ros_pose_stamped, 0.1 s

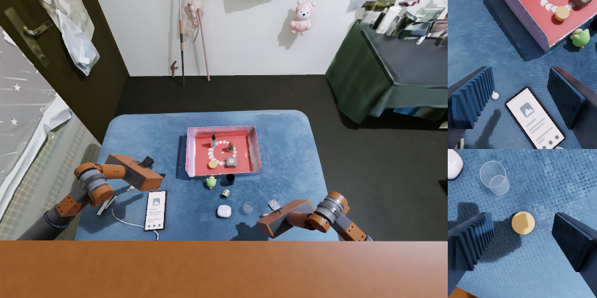R 283 -173 81, 33 18 -93, 47 -88 0, 58. L 417 248 151, 43 -27 -86, -53 -85 0, 52. Base. Head 0 57. Camera 63 2 857, 54 -1 -84, 0 -100 1
right_pose: {position: {x: 0.2834, y: -0.1729, z: 0.0808}, orientation: {x: -0.952, y: -0.239, z: -0.186, w: 0.046}}
right_gripper: {position: 0.0579}
left_pose: {position: {x: 0.4171, y: 0.2482, z: 0.1514}, orientation: {x: 0.927, y: -0.265, z: 0.253, w: 0.075}}
left_gripper: {position: 0.0524}
base: {forward: 0.0000, left: 0.0000, turn_left: 0.000}
head: {pan: 0.000, tilt: 0.999}

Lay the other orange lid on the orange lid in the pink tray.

right_pose: {position: {x: 0.2840, y: -0.1729, z: 0.0797}, orientation: {x: -0.952, y: -0.239, z: -0.186, w: 0.046}}
right_gripper: {position: 0.0585}
left_pose: {position: {x: 0.4077, y: 0.2652, z: 0.1550}, orientation: {x: 0.928, y: -0.263, z: 0.253, w: 0.075}}
left_gripper: {position: 0.0526}
head: {pan: 0.000, tilt: 0.997}
